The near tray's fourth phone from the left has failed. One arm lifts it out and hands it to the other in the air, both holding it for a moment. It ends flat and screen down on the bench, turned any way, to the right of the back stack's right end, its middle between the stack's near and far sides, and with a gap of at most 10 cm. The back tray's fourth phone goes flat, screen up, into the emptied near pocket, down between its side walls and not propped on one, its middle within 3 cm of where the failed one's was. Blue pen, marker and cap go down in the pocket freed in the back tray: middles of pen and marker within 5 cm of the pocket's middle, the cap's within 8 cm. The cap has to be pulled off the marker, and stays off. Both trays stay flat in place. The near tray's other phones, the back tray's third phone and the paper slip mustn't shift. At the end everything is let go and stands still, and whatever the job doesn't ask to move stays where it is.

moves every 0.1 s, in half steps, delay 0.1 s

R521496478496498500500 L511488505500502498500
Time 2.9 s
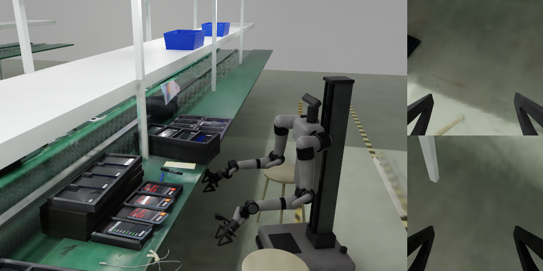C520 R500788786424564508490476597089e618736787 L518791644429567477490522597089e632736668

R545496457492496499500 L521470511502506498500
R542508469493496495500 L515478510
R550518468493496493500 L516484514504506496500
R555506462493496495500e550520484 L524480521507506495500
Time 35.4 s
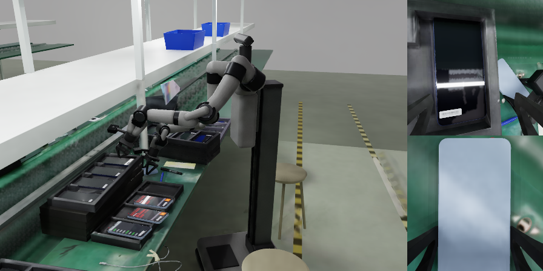C520 R421720703460589481459501591077e510652744 L404672658457583536525473593089e503615631

R498496502500502502511 L484504499475504503500
L485498505483504504500
Re507502487 L486498499483504504500
Re507502487 L487502493479504502500
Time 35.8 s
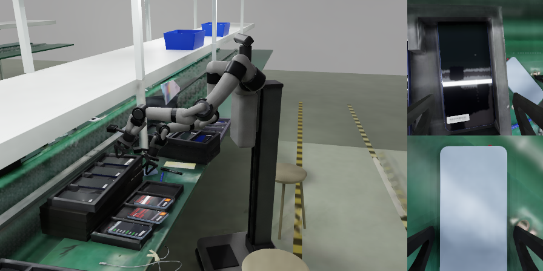C520 R419719703458589481460500591088e510652743 L402674659457586526529485595086e500612634

R507502495 L491500494485502501500
R507502497 L491492504495502503500
R504500501 L494494499
L497494497
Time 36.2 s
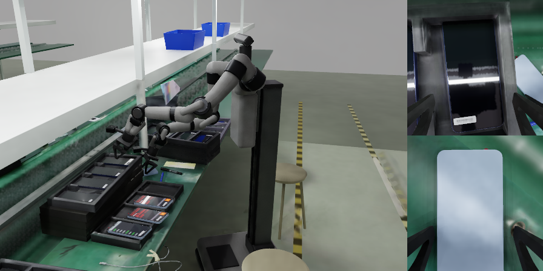C520 R419719703457588481460500592088e511652742 L401675657457588521529492595086e499611636

L496494499
L498496498
L498496498
L498496498
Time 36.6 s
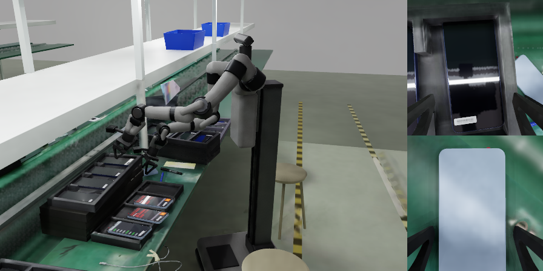C520 R419719703458588481460501592088e511653742 L401675658457588521530492595086e499611636

L498496500
L498496500
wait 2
R500482502 L491510502
R500468500 L485524505
R507448508499496504500 L481532512501498496500
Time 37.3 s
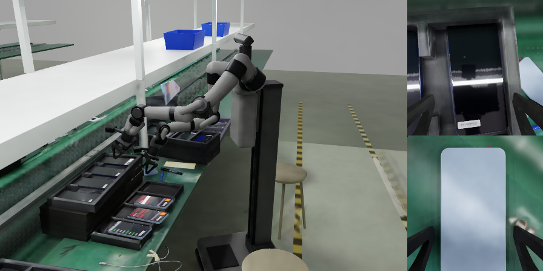C520 R420717702458589481460501591088e512653743 L399676657456588518529495595086e498610638

R517436516498490508500 L480532518
R522448519500490508500 L479518522
R537460520498486508500 L490506528
R546460524496480509500 L500502529
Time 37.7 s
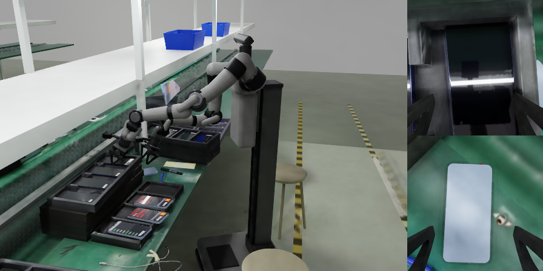C520 R421704706453585477455499589088e516654750 L396683657457589516528496596086e493606647

R548456535497478514500 L505504526
R542460542497478514494 L504506517
R534462548495480515494 L506514511
R526462551495482515500 L506516510
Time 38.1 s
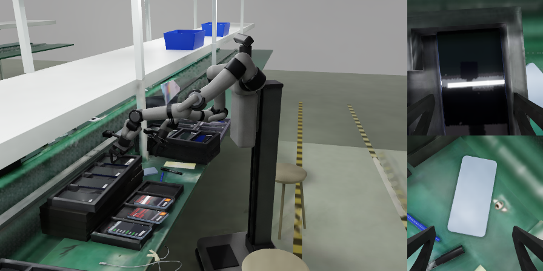C520 R430695712450580468442497582084e525652766 L395683660456588517529496596086e493606648

R526468549491480512478 L506514510502498498500
R523472554489480512478 L507512508500496498500
R519474562491482512490 L508514508
R518486531494486507500 L508510510
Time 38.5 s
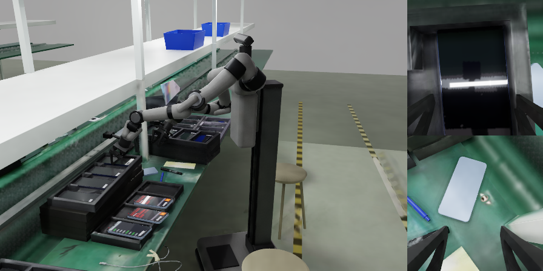C520 R434688724447573457433495574059e534647780 L395684659455588515528498596086e493606649

R515490524495488505480 L507510508500496498500
R511482523490488508480 L507510504
R505484534494490509490 L507508506
R511490517493490505500e516474528 L505506503502496498500
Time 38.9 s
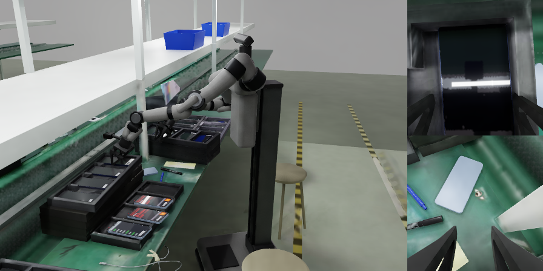C520 R436685732447569451428494569038e541643786 L395685659455588513527500596086e493607649

R507488514495492505500e509474524 L507506504
R500490518497494505500 L508508500
R501492513497494503500 L506506501
R504492509495494503500 L506506501503496497500
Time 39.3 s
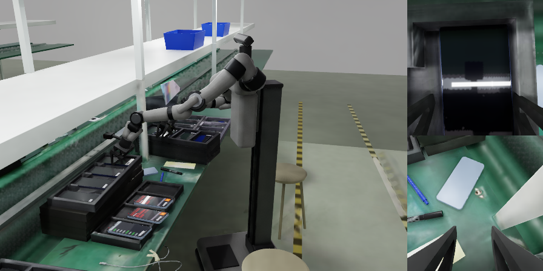C520 R438684736448567447425495566039e544640790 L395685659454588512525500597086e493607649

R501490506495496503500 L506504501
R500494502 L507504497498494498500
R499494496 L506504491498492500500
R497492497e495486511 L508508492500492498500
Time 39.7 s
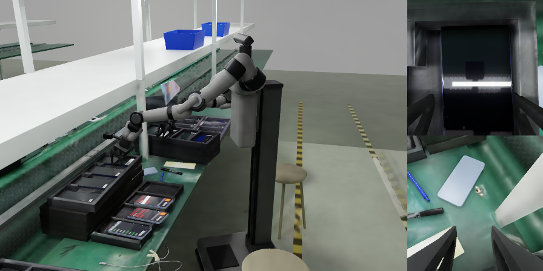C520 R438684737449566445424495565039e545640791 L395685659454588510523501597086e493607650

R497492497e495486511 L508508493500496498475
R496494501 L507506495500498498475
R498496502 L508506492501498496485
R498496500 L508506493501498496485
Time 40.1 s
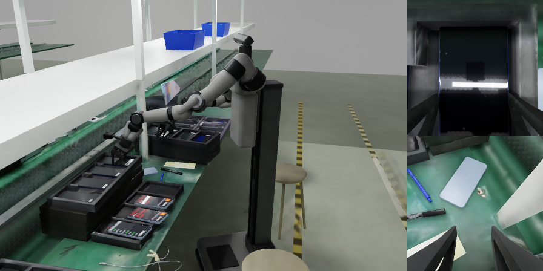C520 R439684737450566444423496564039e545639792 L395685659453588509521501598076e493608649

L507506497501498496485
L507506497
L505504497
L505504495
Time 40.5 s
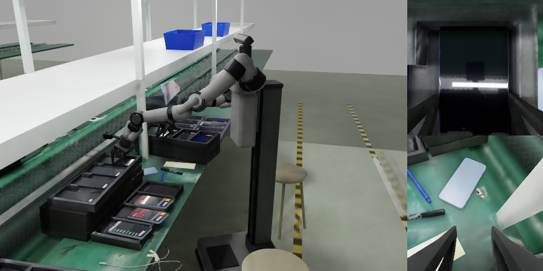C520 R438683737449565444423496564039e545638792 L395685659453588509521501598076e493608650

L505502495e503504495
L505502495
L503504495
L503502497
